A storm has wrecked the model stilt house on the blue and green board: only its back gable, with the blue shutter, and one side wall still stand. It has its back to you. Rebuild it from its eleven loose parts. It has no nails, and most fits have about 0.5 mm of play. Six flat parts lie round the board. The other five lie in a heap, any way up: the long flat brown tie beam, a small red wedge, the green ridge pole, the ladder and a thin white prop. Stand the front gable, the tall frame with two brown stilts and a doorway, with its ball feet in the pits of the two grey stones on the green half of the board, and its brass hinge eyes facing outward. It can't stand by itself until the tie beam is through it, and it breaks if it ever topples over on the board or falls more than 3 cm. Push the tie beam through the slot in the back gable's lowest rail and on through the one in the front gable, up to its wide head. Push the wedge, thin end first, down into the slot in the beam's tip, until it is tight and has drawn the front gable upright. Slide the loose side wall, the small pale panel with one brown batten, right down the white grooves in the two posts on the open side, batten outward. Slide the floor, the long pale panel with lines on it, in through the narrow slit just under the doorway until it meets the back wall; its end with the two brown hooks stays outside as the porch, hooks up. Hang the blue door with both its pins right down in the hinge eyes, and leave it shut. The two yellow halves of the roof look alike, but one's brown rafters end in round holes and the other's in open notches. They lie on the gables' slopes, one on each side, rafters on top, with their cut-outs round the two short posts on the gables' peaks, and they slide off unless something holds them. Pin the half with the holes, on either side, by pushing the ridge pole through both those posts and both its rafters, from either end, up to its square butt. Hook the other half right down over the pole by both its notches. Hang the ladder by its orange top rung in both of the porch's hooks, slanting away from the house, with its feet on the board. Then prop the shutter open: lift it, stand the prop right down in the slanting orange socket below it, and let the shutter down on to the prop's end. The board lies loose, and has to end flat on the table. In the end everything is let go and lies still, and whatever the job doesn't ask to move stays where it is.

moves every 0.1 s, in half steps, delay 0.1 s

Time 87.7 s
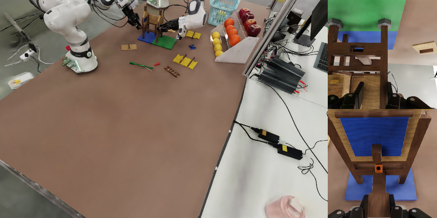C555 R469701593560577477464500407032e331620547 L506685569416542535462500407037e554610653

R504502496
R504502496
R504502498
R504500498
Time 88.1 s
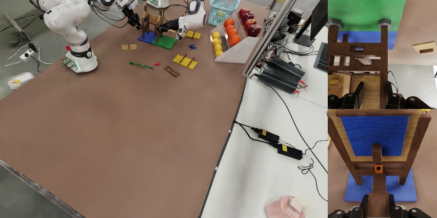C555 R469701593561576476464500407032e331620547 L506685569416542535462500407037e554610653

R504500498
hold
hold
hold
